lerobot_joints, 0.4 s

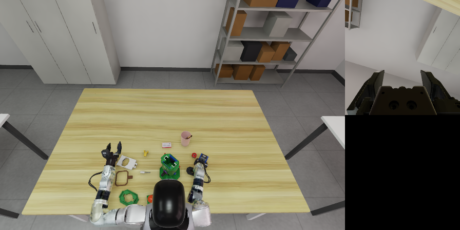R joints -34 0 -24 24 6 46 -19, 385 -233 11, 64 -31 -70, 45 89 1, 55. L joints -2 67 2 -2 -85 -5 0, 368 319 264, 100 1 10, 2 94 -33, 62. Camera -130 5 1116, 65 -2 -76, 0 -100 3
{"right_j1.pos": -34.1, "right_j2.pos": -0.5, "right_j3.pos": -24.4, "right_j4.pos": 23.6, "right_j5.pos": 5.8, "right_j6.pos": 45.9, "right_j7.pos": -18.6, "right_grip.pos": 65, "left_j1.pos": -2.0, "left_j2.pos": 67.2, "left_j3.pos": 2.5, "left_j4.pos": -2.0, "left_j5.pos": -85.2, "left_j6.pos": -5.1, "left_j7.pos": -0.2, "left_grip.pos": 74}

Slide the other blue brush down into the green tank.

{"right_j1.pos": -33.6, "right_j2.pos": -0.5, "right_j3.pos": -24.6, "right_j4.pos": 24.1, "right_j5.pos": 5.7, "right_j6.pos": 45.4, "right_j7.pos": -18.8, "right_grip.pos": 17, "left_j1.pos": -2.0, "left_j2.pos": 67.2, "left_j3.pos": 2.5, "left_j4.pos": -2.0, "left_j5.pos": -85.2, "left_j6.pos": -5.1, "left_j7.pos": -0.2, "left_grip.pos": 73}
